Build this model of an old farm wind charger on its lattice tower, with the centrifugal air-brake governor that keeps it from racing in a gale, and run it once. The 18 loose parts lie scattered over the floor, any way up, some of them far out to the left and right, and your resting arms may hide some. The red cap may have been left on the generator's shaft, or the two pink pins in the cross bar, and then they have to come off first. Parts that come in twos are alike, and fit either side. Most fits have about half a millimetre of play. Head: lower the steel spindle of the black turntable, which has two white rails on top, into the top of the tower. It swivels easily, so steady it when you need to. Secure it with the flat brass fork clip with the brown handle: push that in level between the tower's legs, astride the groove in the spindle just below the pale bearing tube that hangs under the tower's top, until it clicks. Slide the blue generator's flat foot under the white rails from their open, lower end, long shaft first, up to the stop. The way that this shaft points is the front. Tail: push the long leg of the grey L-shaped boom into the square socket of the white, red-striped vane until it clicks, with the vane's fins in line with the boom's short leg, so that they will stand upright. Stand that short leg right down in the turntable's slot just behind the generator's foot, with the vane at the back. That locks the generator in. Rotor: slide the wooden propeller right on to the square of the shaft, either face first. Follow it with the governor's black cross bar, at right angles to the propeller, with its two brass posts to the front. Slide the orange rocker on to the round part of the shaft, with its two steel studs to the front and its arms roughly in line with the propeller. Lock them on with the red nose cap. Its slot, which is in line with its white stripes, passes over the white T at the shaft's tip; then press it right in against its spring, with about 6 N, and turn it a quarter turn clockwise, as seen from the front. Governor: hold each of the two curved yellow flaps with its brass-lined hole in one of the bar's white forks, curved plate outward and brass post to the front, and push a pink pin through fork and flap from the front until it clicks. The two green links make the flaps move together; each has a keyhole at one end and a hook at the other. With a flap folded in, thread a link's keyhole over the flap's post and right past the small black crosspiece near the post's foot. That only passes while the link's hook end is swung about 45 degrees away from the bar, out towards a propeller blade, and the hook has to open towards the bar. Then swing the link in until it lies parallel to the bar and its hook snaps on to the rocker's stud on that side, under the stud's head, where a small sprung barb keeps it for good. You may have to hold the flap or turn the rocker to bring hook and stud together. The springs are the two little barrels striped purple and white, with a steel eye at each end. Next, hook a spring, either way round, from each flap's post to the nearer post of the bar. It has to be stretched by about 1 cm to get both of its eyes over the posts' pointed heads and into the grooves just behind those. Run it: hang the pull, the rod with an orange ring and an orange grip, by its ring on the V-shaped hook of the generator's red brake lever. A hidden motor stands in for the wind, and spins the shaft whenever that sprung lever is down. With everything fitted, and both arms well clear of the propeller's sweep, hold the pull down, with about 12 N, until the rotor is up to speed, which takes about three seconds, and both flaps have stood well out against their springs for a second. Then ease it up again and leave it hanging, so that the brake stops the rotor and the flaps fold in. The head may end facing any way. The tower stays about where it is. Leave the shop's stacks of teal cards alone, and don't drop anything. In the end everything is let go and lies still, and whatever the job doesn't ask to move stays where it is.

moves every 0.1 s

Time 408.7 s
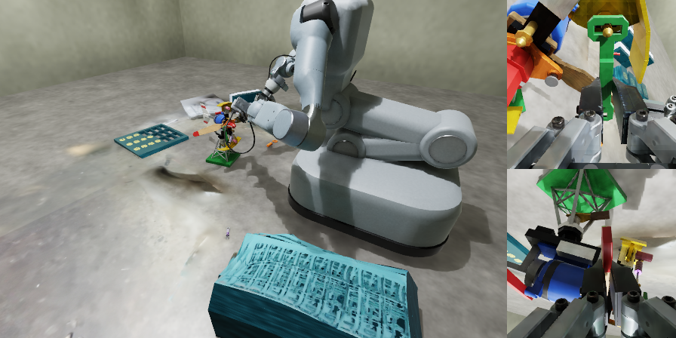C533 R498627580440576477553517417005e609534647 L486615562471533590550425544009e535571410

L497502504
L497501504
L497501504
L497501505
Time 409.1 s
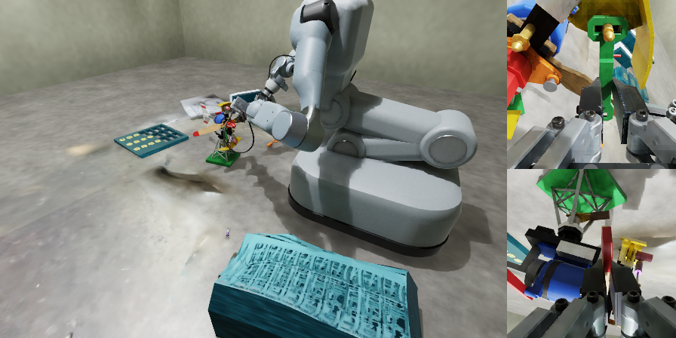C533 R498627580440576477553517417005e609534647 L485616564471533590550425544009e534573411

L497501504
L497501504
L498500503
hold
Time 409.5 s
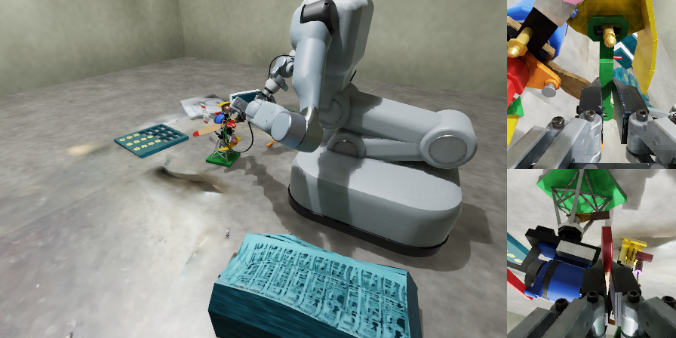C533 R498627580440576477553517417005e609534647 L485616565471533590550425544009e534574413

hold
hold
L500500499
L501500498
L501500498
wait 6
L499499501
L499499501500499501491
hold
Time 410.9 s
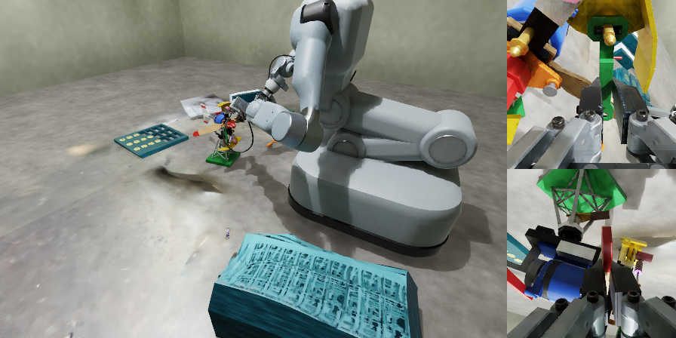C533 R498627580440576477553517417005e609534647 L485616564471533590550426544009e534574412

hold
L499500500498501503491
L498500500495501507491
L497500500494502509491
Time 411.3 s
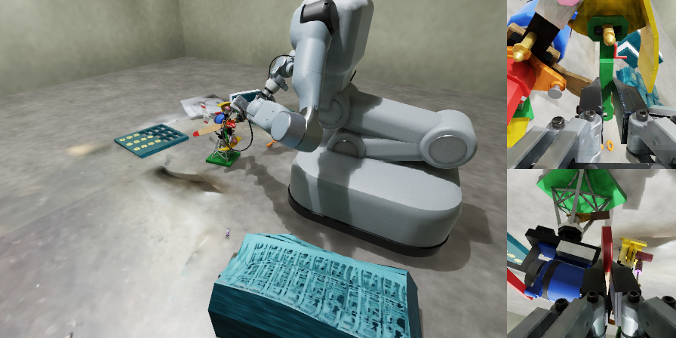C533 R498627580440576477553517417005e609534647 L484617564469536588555431547009e533574412

L497499500495502509491
L497499499495502509491
L498498500495502509491
L497496500495503509491
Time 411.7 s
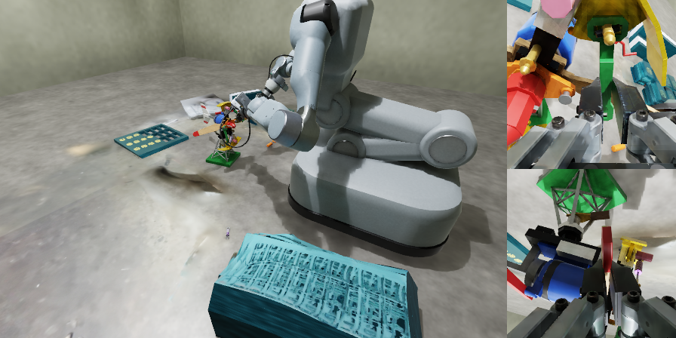C533 R498627580440576477553517417005e609534647 L483617563467538586565443550009e531573412

L496495500495503509491
L495494499495502509491
L496495499495502509491
L496495499494502510491
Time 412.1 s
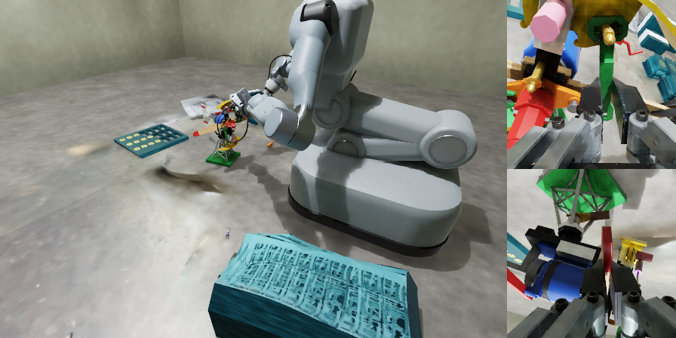C533 R498627580440576477553517417005e609534647 L482616562465541584573456552009e528572412

L495495499494502509491
L497495501497501505491
L498497501
hold
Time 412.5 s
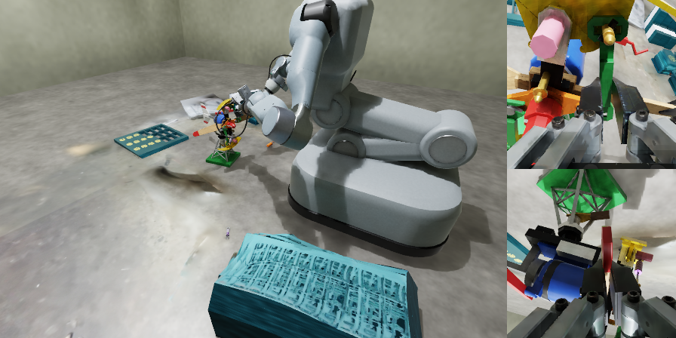C533 R498627580440576477553517417005e609534647 L481615562463542583576463553009e526571412

hold
hold
L499499501500501502491
L498499501499501503491
L498500500498501503491
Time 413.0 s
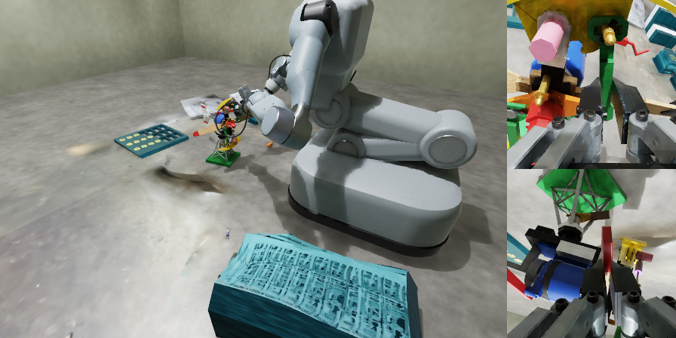C533 R498627580440576477553517417005e609534647 L480615562463542583577465553009e526571412

L498500500498501504491
L497500499497501506491
L497500498496502508491
L497500498495502508491
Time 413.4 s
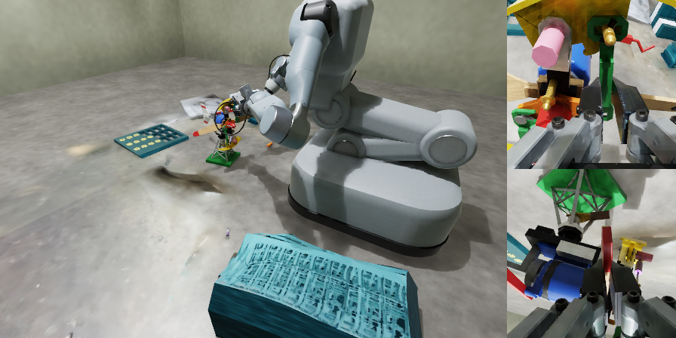C533 R498627580440576477553517417005e609534647 L479615562461542582581473552009e525571412

L496500498495502508491
L496500499496502508491
L496500498496501509491
L496500498495501509491
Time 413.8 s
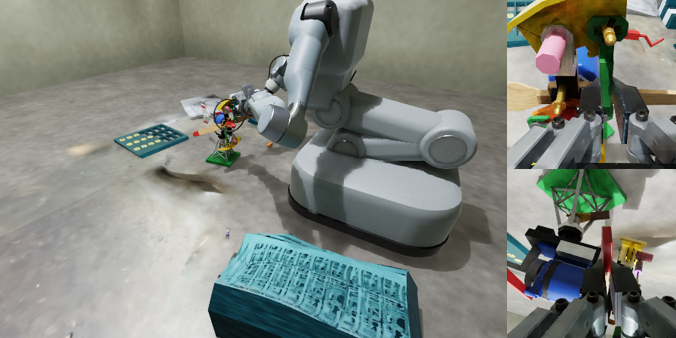C533 R498627580440576477553517417005e609534647 L478615561457543580585488552009e523570412

L496500498495502508491
L497499499497501505491
L496499499
L496499499
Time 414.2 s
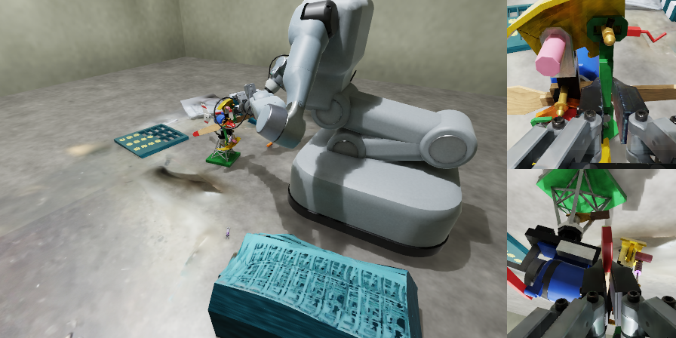C533 R498627580440576477553517417005e609534647 L478616561457544579586494550009e522570413

L496499499
L496499499
L496499499
L496499499
L496499499
L497499500501499498491
L498499500503498496491
L500499501504498495491
L502499501504499494491
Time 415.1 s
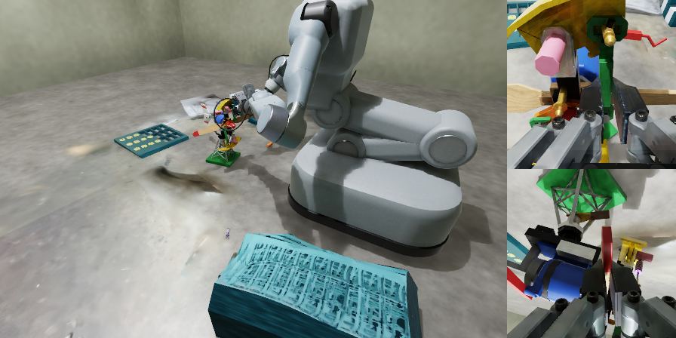C533 R498627580440576477553517417005e609534647 L478615561457543579585489552009e522570412

L503499502504499493491
L504499502504499493491
L504500502503500496491
L504500502
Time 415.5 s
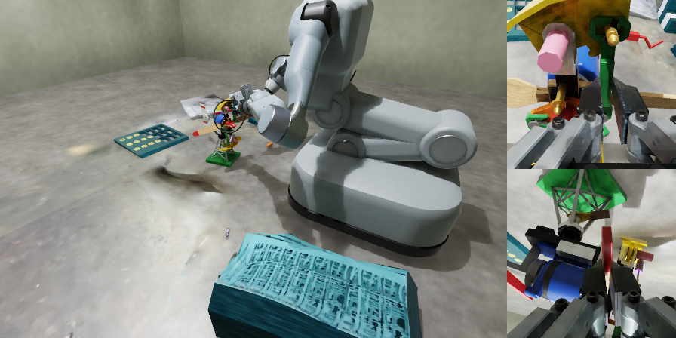C533 R497627580439576477553517417005e609534647 L477615561459543580583481553009e523570412

L504500502
L504499502
L504499502
L504499502
L504499502
L500500500500500500491
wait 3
L501503500499500501491
L502506499498501502491
L502508499498501503491
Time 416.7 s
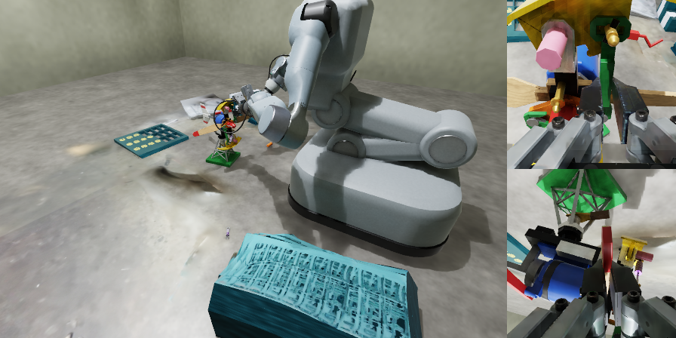C533 R498627580440576477553517417005e609534647 L478616561459543580583482552009e524571412

L501509498498501503491
L501509498497500503491
L500509498497500503491
L499507498498500502514
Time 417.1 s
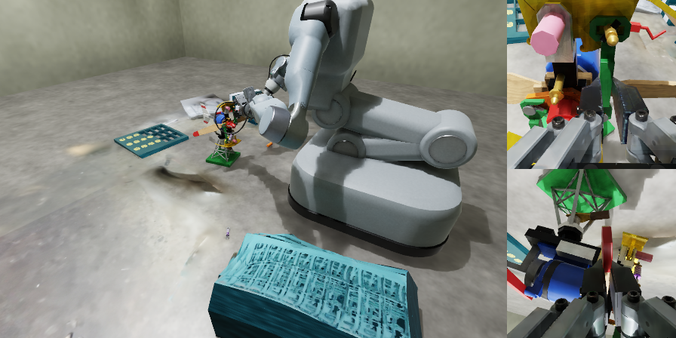C533 R498627580440576477553517417005e609534647 L479619561458543580584487552010e524571413

L499504498499500501509
L499501499499500501506
L498502498
L498502498
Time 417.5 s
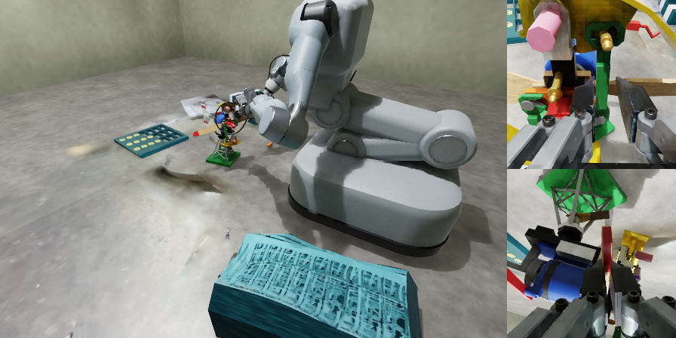C533 R498627580440576477553517417005e609534647 L479619561458543580585487552018e524571413

L497502498
L498502498
L498502498
L499502499
hold
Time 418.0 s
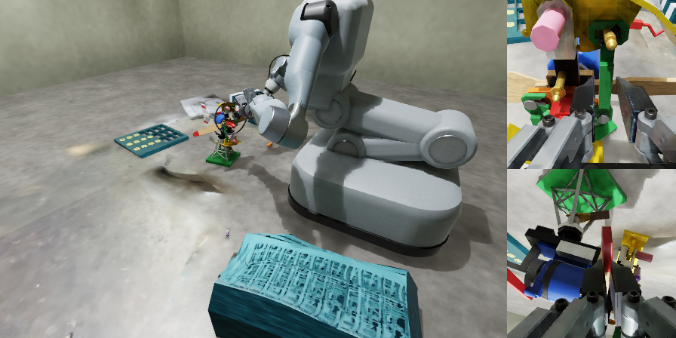C533 R498627580440576477553517417005e609534647 L479619561457543579585488552018e524571412

hold
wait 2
L505494490
L511489479
L513492470501495496500
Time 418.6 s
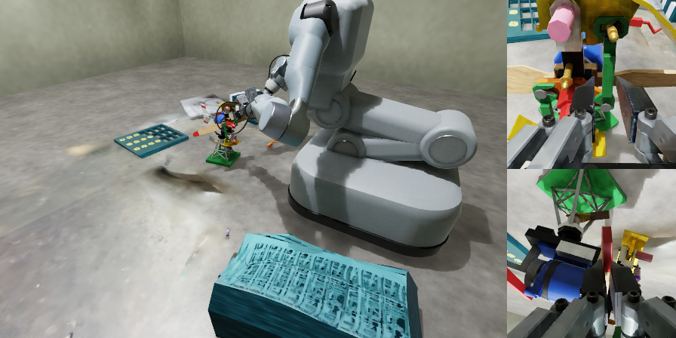C533 R498627580440576477553517417005e609534647 L480617555456544578584488553018e524566408

L511499466502491493500
L509501475502493494500
L504507476501490493510
L500512472502486491510
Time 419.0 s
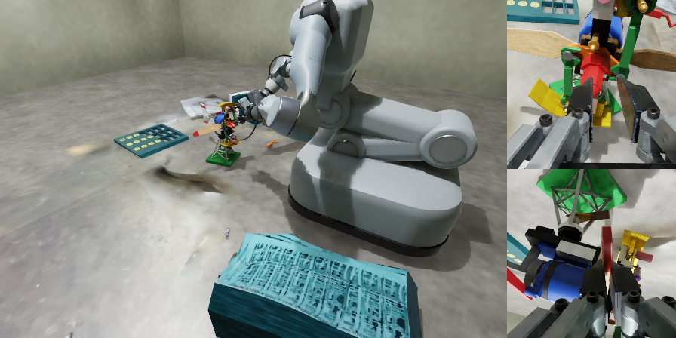C533 R498627580440576477553517417005e609534647 L482618545451546574576481563020e528560402

L501516470502484489507
L500517470502484489500
L500515471503484489500
L500516470502484489500
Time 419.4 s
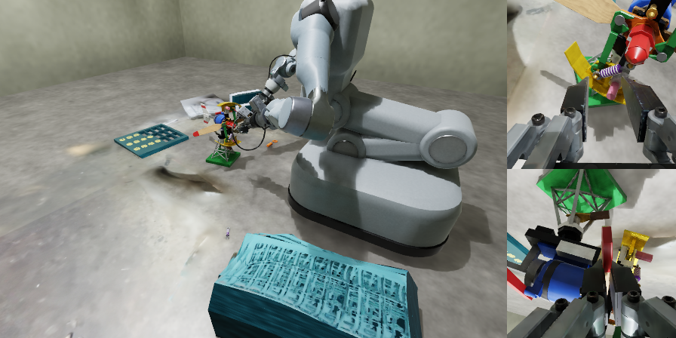C533 R498627580440576477553517417005e609534647 L482626531442554561552467579027e537559399

L500516470502484490500e524499497
L499515471502484490500e525499497
L499516469502483489500
L498515470502484490500
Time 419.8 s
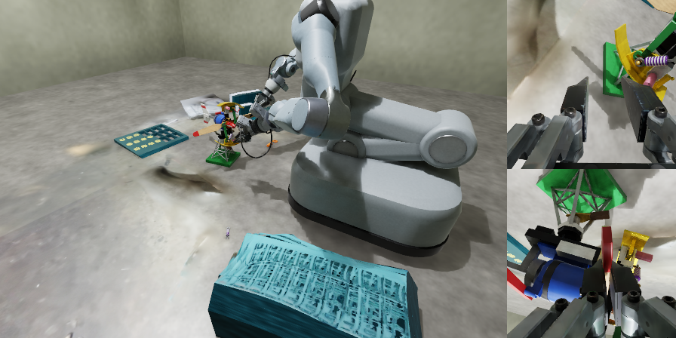C533 R498627580440576477553517417005e609534647 L481632520438561550530460586027e544558398

L499515470502484490500
L498516469502483490500
L498516470502484490500
L498516469502484490500
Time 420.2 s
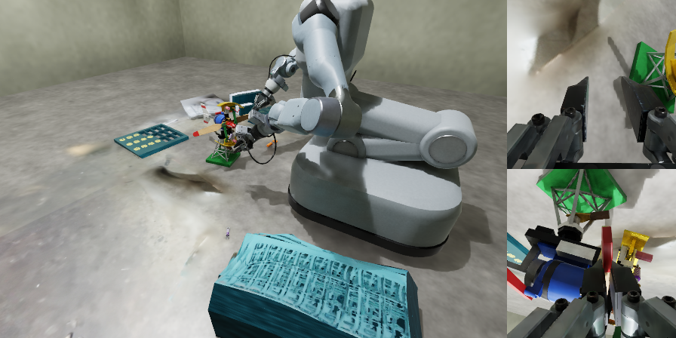C533 R498627580440576477553517417005e609534647 L481640507438570536500454589027e551557398

L498516468502483490500
L498516468501483490500
L497516468501484490500
L497516469502484490500
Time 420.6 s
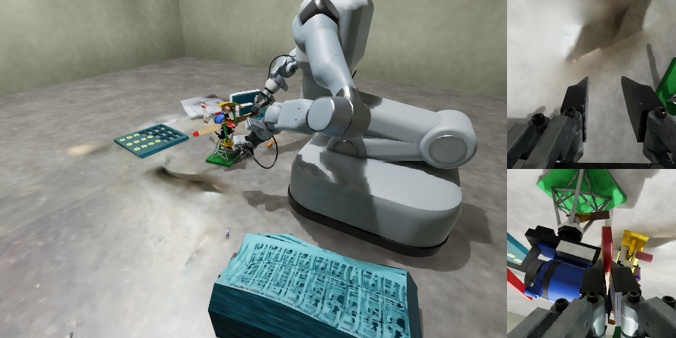C533 R498627580440576477553517417005e609534647 L480647495443579524472454584027e556557398

L497516468502483490500e519503505
L497516468501483490500e519505506
L497516467501483490500
L497516468502484490500
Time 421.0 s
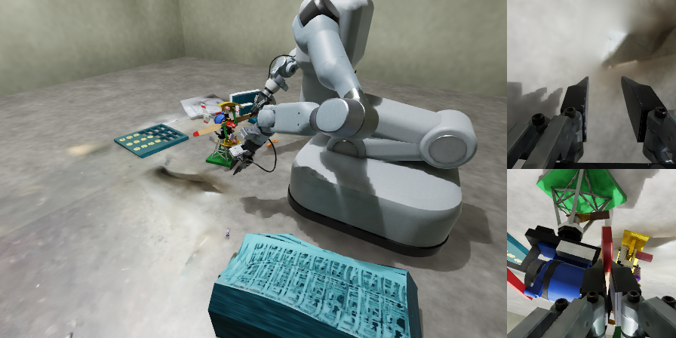C533 R498627580440576477553517417005e609534647 L480654483452587513446458573027e562559400

L497516467501484490500
L497516466501483491500
L495515468502483491500
L495516468501483490500
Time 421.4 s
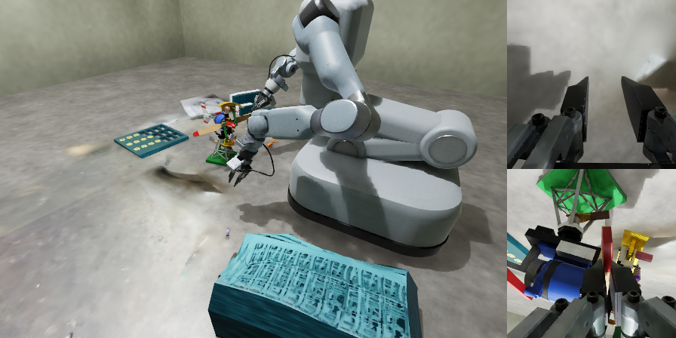C533 R498627580440576477553517417005e609534647 L480661470464593505425467557027e565561403

L494515468501484491500
L495515469502483491500e505513511
L496516467501483490500e503514512
L495516468501483490500
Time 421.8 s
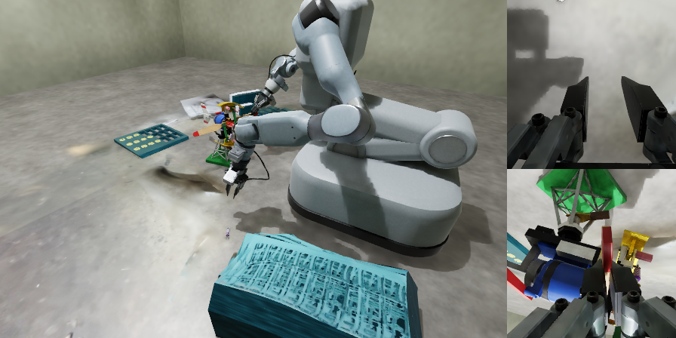C533 R498627580440576477553517417005e609534647 L479667458478597500409479537027e565566406

L494516468501483491500
L495515470501484491500
L497509480501490494500
L496507483501492496500
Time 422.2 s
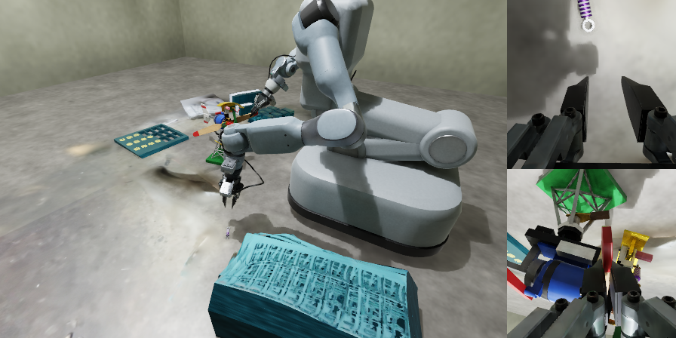C533 R498627580440576477553517417005e609534647 L478672449488599499403488521027e563570409

L499508484501491495500
L498508484500491496500
L498506487500493497500
L499505491501495497500
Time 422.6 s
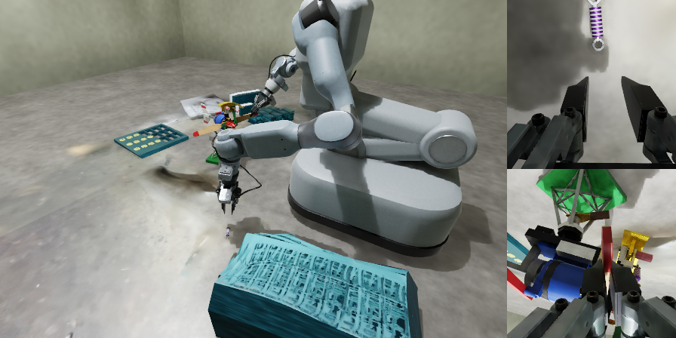C533 R498627580440576477553517417005e609534647 L478675443495600499401495510027e561571410

L499504492501496498500
L498503493500496498500
L499503493500496498500e491497495
L498503493500496498500e490495494
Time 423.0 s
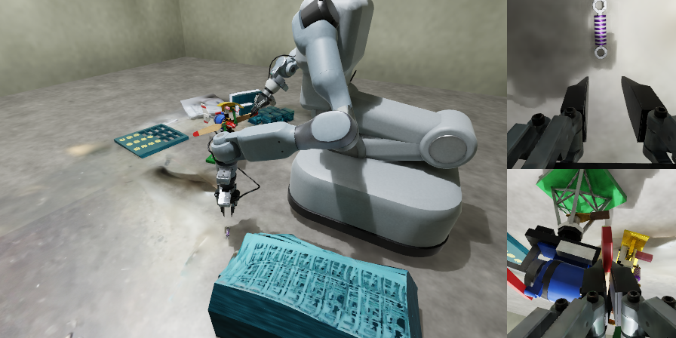C533 R498627580440576477553517417005e609534647 L478676441498600500400498504027e559572410

L499504490500497498500
L500503495
L499500497
L498499499
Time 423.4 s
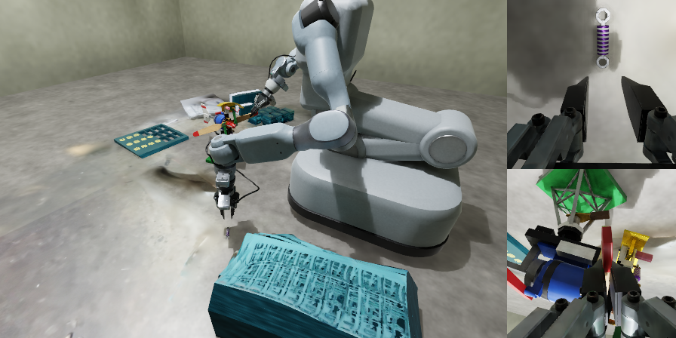C533 R498627580440576477553517417005e609534647 L478678439500600500400500502027e557571409

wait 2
L499510500
L500519500501499500500
L502519501
L502516500
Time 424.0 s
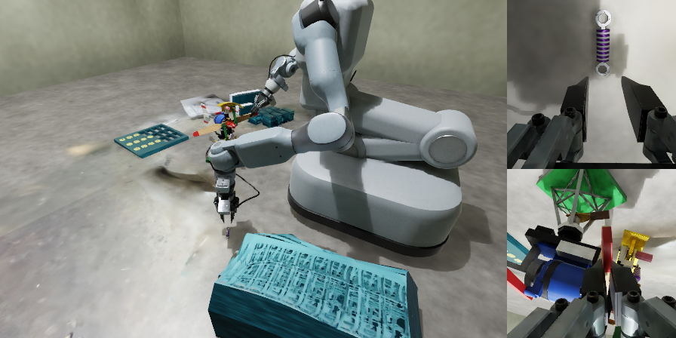C533 R498627580440576477553517417005e609534647 L478683439500600501400500501027e557573411

L500514501
L502513501
L502511501
L501509501
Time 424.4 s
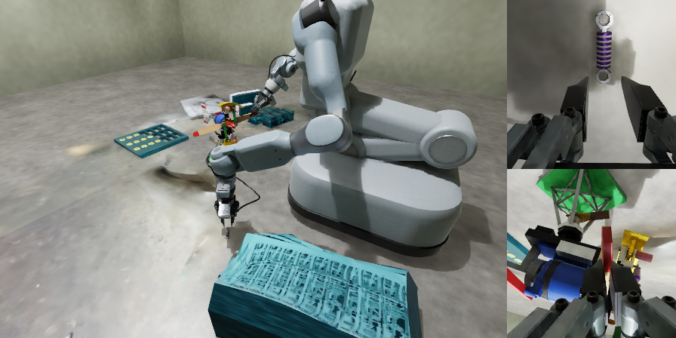C533 R498627580440576477553517417005e609534647 L478688439500600501400500501027e556575413

L500508501
L500506501
L501505501
L501506501
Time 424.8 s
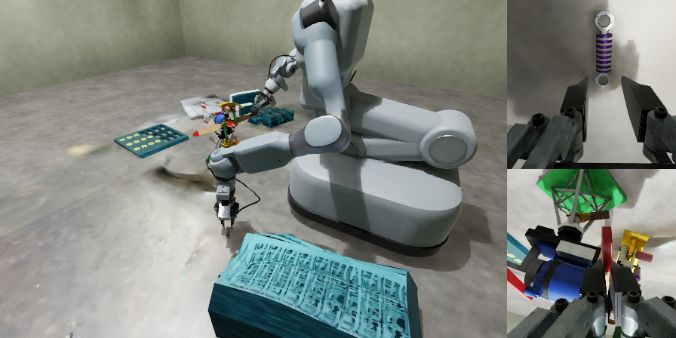C533 R498627580440576477553517417005e609534647 L478689439500600501400500501027e555575413

L501505501
L501504501
L500502501500500500473
L501502502500500500473
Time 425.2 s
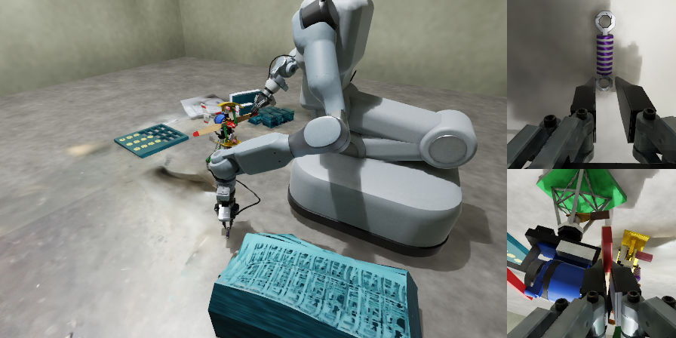C533 R498627580440576477553517417005e609534647 L478691439500600501400500501015e555576414

L501501501500500500484
L501501501500500500488
L501501501500500500487
L501501501500500500487
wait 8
L500488501
L500475501
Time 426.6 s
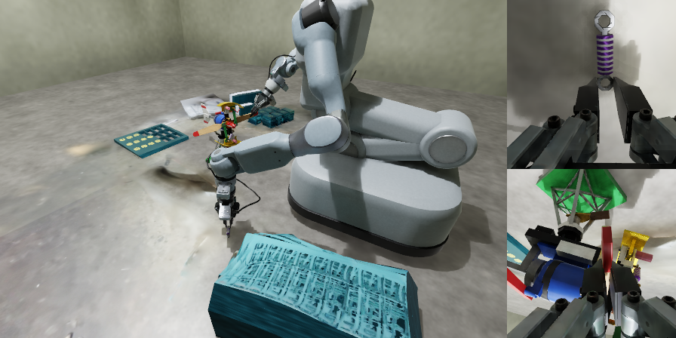C533 R498627580440576477553517417005e609534647 L478688440500600501400500501013e557575413

L499465517506501504490
L499462535513501508490
L502463545516502509490
L502465545516502510490
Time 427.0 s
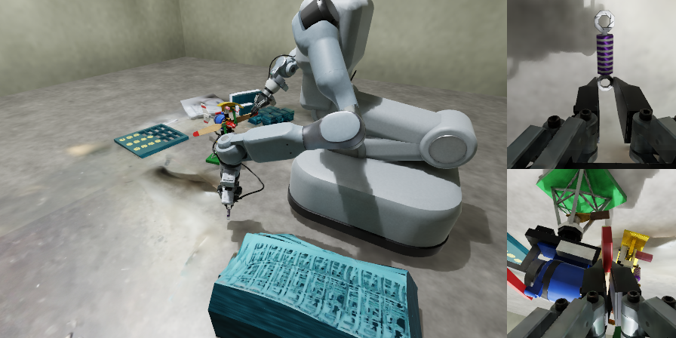C533 R498627580440576477553517417005e609534647 L478674454491598519401490502013e566572412

L502465546516501510490e536498512
L503466546517501510490e536500516
L501465547517501510490
L502466545516501510490
